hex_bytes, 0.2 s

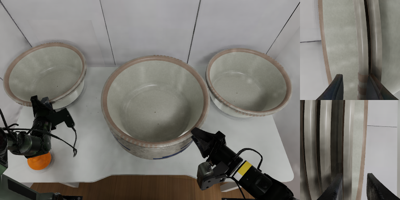R 125 520 197, -62 20 76, -13 -98 16, 20. L -419 652 384, -30 32 90, 10 95 -31, 22. Camera 804, -1 86 51, 100 1 0

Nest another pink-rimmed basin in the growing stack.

7BE7D073682F7B4802B40800800800800800800CAB
